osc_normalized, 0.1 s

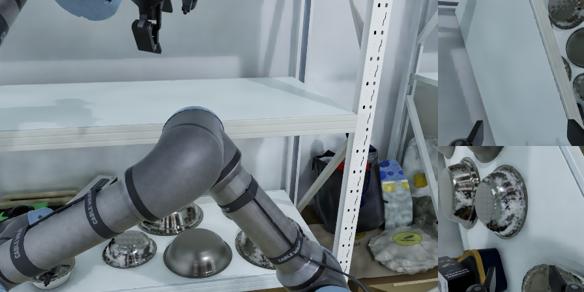R 427 318 101, 68 -37 -64, -57 28 -77, 59. L 267 33 695, 75 -15 -64, -58 29 -76, 88. Camera -465 38 753, 92 -14 -37, -15 -99 0

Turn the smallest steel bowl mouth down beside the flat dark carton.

[-0.044, 0.061, 0.010, 0.018, 0.021, 0.033, -0.36, 0.000, 0.000, 0.000, 0.000, 0.000, 0.000, -1.00]
